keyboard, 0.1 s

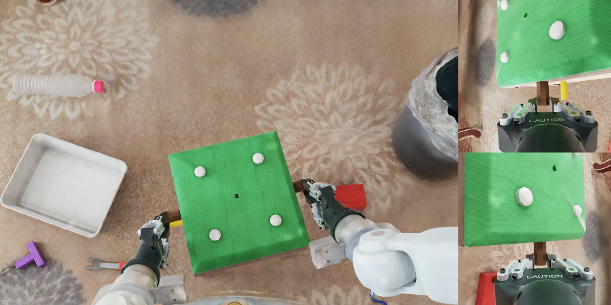R 160 1032 298, -29 72 63, -17 -69 70, 22. L -131 1033 229, 13 70 71, 17 69 -71, 22. Camera 1238, 0 94 34, 100 0 0

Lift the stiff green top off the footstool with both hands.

R> r9 w7 e1 x22 L> r9 w10 e1 x22
